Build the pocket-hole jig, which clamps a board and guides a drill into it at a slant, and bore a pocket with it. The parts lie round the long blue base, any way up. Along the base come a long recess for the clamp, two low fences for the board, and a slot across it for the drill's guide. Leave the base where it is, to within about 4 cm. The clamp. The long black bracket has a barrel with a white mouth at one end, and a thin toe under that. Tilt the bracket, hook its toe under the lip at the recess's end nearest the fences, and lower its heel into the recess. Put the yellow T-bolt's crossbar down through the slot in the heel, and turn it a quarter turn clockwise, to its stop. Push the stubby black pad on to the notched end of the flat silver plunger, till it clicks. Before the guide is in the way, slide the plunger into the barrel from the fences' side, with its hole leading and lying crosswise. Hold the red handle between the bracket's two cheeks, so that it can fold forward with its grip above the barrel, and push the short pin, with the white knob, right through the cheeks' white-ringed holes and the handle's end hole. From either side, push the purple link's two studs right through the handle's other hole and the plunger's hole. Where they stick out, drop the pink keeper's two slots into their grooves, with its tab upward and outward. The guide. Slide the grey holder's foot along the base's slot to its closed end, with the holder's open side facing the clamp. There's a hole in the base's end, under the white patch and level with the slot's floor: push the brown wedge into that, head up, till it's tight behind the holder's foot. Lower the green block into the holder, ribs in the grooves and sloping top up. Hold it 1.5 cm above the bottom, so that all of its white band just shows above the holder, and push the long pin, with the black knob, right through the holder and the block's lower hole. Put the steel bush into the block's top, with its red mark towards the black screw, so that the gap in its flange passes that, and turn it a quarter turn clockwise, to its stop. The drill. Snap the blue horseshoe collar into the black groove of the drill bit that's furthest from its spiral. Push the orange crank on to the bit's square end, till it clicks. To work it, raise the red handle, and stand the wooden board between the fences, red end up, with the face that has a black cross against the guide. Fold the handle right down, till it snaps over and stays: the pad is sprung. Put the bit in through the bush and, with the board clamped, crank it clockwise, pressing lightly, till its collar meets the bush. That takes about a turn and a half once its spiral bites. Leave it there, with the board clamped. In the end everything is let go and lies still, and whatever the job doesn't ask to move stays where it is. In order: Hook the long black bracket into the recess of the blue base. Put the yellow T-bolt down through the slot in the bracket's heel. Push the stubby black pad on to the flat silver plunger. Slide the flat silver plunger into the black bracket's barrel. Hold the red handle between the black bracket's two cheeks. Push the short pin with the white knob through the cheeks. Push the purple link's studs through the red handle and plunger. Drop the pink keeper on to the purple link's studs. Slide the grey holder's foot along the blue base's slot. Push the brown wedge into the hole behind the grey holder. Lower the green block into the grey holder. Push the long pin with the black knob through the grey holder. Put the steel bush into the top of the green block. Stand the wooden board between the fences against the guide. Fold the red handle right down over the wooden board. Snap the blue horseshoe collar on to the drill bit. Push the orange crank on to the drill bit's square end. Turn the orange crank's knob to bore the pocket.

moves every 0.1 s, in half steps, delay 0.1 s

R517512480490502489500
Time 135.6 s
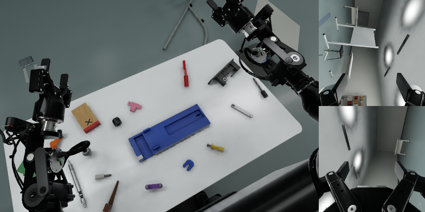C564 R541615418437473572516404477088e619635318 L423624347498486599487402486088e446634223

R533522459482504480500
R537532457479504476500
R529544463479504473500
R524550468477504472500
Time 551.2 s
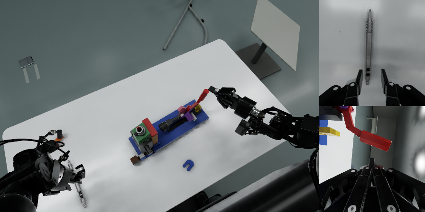C564 R547677359422510562511599498000e645644289 L425698271505600495585498552037e444585241

L494514494495502501500
L497508498e512506523
Le510502518
hold
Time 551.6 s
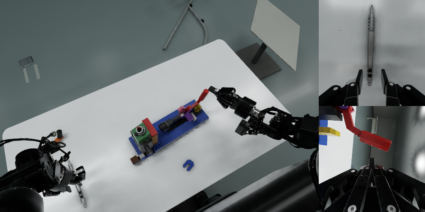C564 R547677359422510562511599498000e645644289 L424700270505600492586500551037e445587243

L500498504
hold
hold
hold
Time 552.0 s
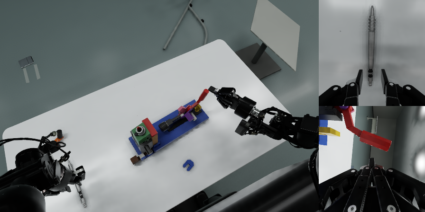C564 R547677359422510562511599498000e645644289 L424699270505600492586500551037e445586244

hold
R490496494
R478492487
R471488483503498499500
R471488483505498499500
R474484485511500493500
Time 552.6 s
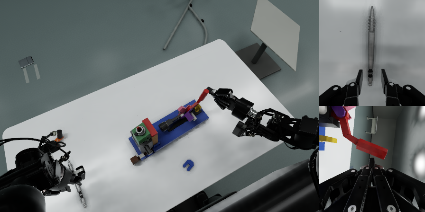C564 R543675356422509562512599501000e643645289 L424699270505600492586500551037e445586244

R474482485516500489500
R472480484518498490500
R472482484518496490500
R472486484519496488500
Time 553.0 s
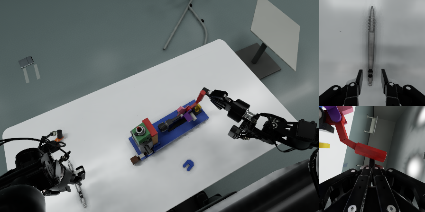C564 R538671353422508562520597513000e642646290 L424699270505600492586500551037e445586244

R472486484519496488500e486510504
R471488483516496489500
R472488484516496489500
R481494489510496494500
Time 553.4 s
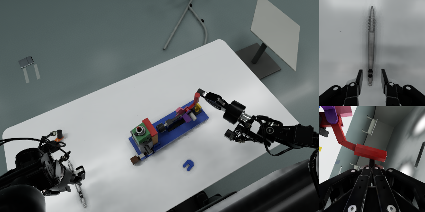C564 R532669350421507561529592527000e640647291 L424699270505600492586500551037e445586244

R483496490509496493500
R481496489511496493500
R481494489511496493500
R490500494505498496500
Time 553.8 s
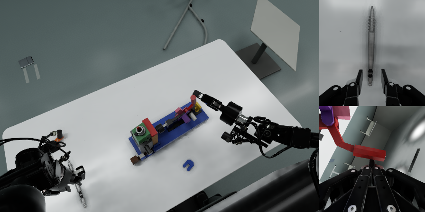C564 R529668348420506560532588534000e638648293 L424699270505600492586500551037e445586244

R490498494505498496500
R487498490506498494500
R486498489508498495500
R485498491508496495500
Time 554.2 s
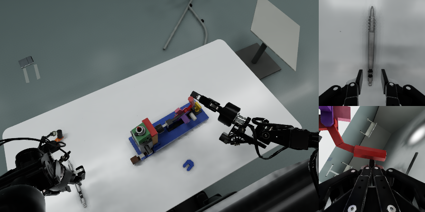C564 R527668347420506559535586538000e637648294 L424699270505600492586500551037e445586244

R490500494505498496500
R495502497
hold
hold
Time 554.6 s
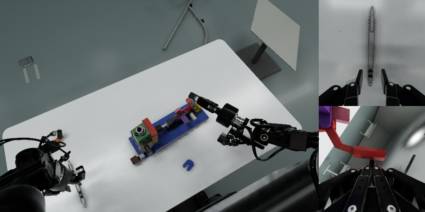C564 R525668346419507558536584540000e636648295 L424699270505600492586500551037e445586244

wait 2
R490500494506496494500
R479500488512492488500
R472502484515492486500
R471504483515492486500
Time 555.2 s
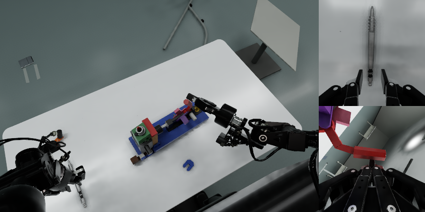C564 R522668344418508556540578548000e634648297 L424699270505600492586500551037e445586244

R469508482514490485500
R471508483514490485500
R472510484513490487500
R472512484511490486500
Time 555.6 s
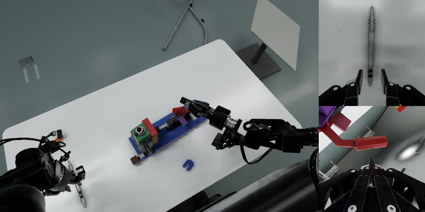C564 R516670341415511551544568558000e631648300 L424699270505600492586500551037e445586244

R474516485512490484500
R474514485512490484500
R474518485510490483500
R474518485510490483500
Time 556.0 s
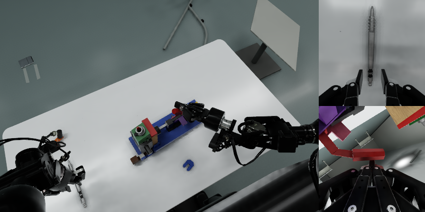C564 R511673338413518546547557567000e627647303 L424699270505600492586500551037e445586244

R477522484508490482500
R479524485508490482500
R487514490506494490500
R488512493503494490500
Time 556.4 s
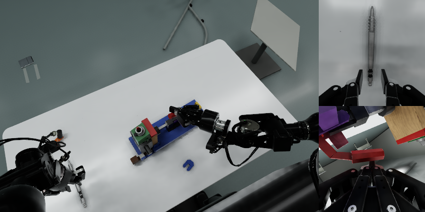C564 R507676335413524543549548573000e624647306 L424699270505600492586500551037e445586244

R488516493504494489500
R488516493504494489500
R494512494501496494500
R495510497501498494500
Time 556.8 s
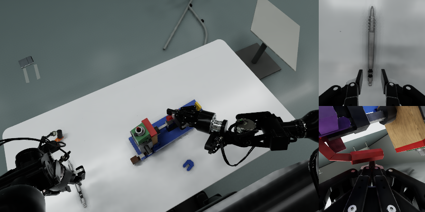C564 R505679334413529540549543576000e621646307 L424699270505600492586500551037e445586244

R494512494502498492500
R492512493505496491500
R491512495505496491500
R495510497502496492500e493508496
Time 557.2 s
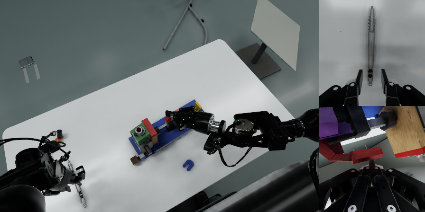C564 R504681333414533539550538578000e620647308 L424699270505600492586500551037e445586244

R498506496e498508492
R501504498
R501504498
R501504498
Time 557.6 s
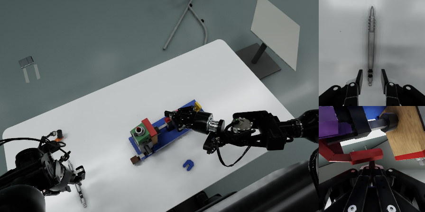C564 R503682333414534538550537579000e620647308 L424699270505600492586500551037e445586244

R501504498
R501504498
R501504498
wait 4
R504476489501498498500
R509448477502496497500
R509446468505484491540
R510456467511474486540
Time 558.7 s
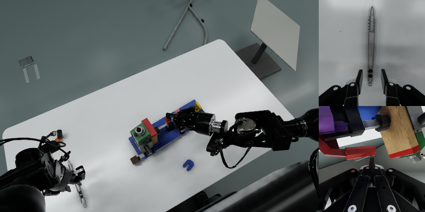C564 R505677328414539533547534581009e622644309 L424699270505600492586500551037e445586244

R512472472514470485540
R509480473513468487524e516464524
R512488477513468487512e514466520
R512488479512468488500
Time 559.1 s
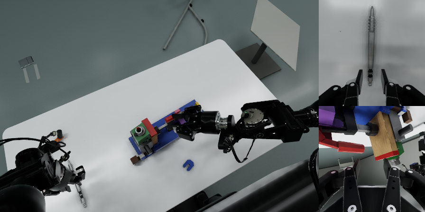C564 R508675321414548516530523593052e625637315 L424699270505600492586500551037e445586244

R514494480512466488500
R515500479513466489500
R517504482513466489500
R519508479512466491500
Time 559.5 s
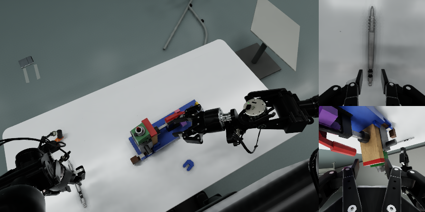C564 R511676315416555498507514599053e626629319 L424699270505600492586500551037e445586244

R522510483511466493500
R524514479510466494500
R526514483510466494500
R528518480509464496500
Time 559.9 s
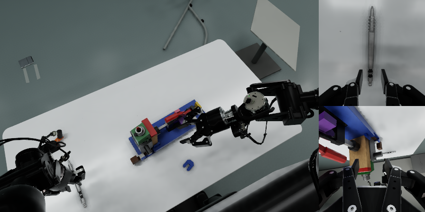C564 R517680309423560481482508598053e626624321 L424699270505600492586500551037e445586244

R526520483508464498500
R529524482508464498500
R530526481507462500500
R532530477504462500500
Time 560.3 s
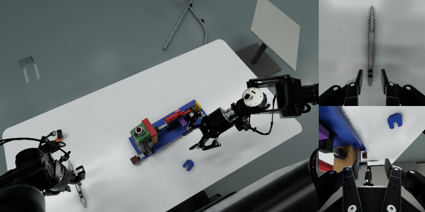C564 R524686305432563464456505590053e625621323 L424699270505600492586500551037e445586244

R530534481504464500500
R525534482505468503500e470488515
R515522486503476502500e470482515
R511520490502484501500
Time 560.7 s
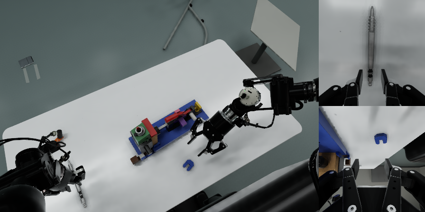C564 R531694301441565451438503578053e621621325 L424699270505600492586500551037e445586244

R503518488502486504500
R501518487501488503500
R501514487501490503500e472486511
R501512491501492503500e471478513
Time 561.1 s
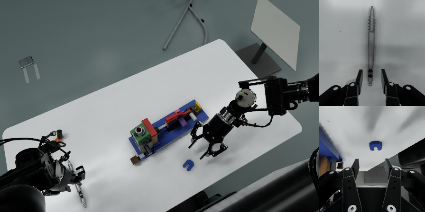C564 R532698298444564447432502574053e617621326 L424699270505600492586500551037e445586244

R500508496502492501500
R499506495501492503500
R498506492501492503500
R500508493501494503500e474486508
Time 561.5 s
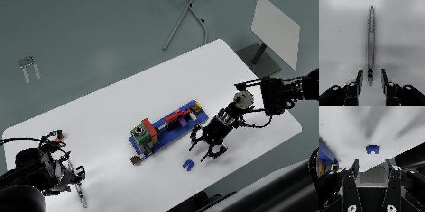C564 R532701298447564445429502570053e613619327 L424699270505600492586500551037e445586244

R499502495e479482508
hold
R495492501
R493492500
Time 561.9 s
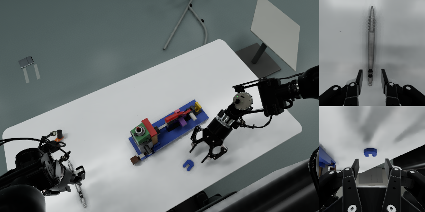C564 R533702297448564444428502569053e610618328 L424699270505600492586500551037e445586244

R496494500
R497496498
hold
hold
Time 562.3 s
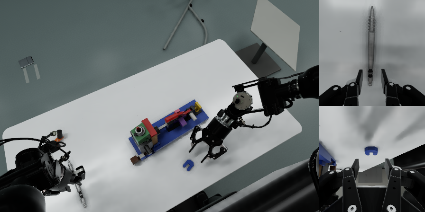C564 R532701297447564444428501569053e610618327 L424699270505600492586500551037e445587244

hold
R489512491 L501518498498506499500
R482520483 L501532498498510499500
R484524479 L503538495498508499500
R492518486e473498503 L502526497
R495516488e470492503 L502520497
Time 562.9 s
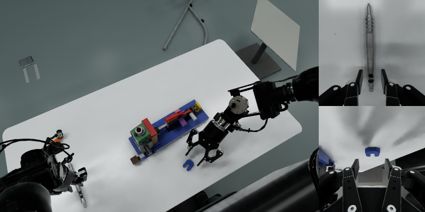C564 R529704293446563444428501570053e607620327 L424705270505599491588500547037e445591246

R496516491 L501518498
R493514491 L502518497
R493512491 L503518499e508510514
R494512490 L503516499e508510514
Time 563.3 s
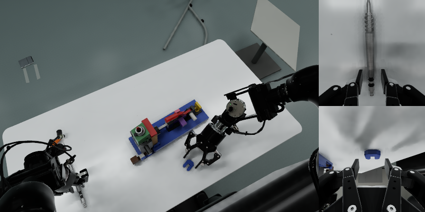C564 R527706292447563444428501569053e602619327 L424708270505600492588500547037e446593247

R496514491e479498499 L500516496
R498512492e478494501 L500514496
R502508497 L501508498
R503504499
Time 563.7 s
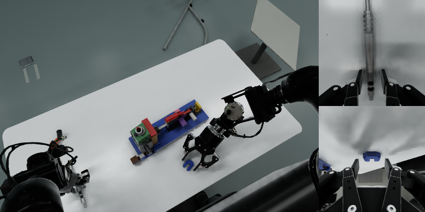C564 R526708290447563444428501569053e600619327 L424710270505599491588500547037e446595248

hold
hold
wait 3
R500500500500498500460 L501500498500502500464
R500500500500498500460 L501500498500502500464
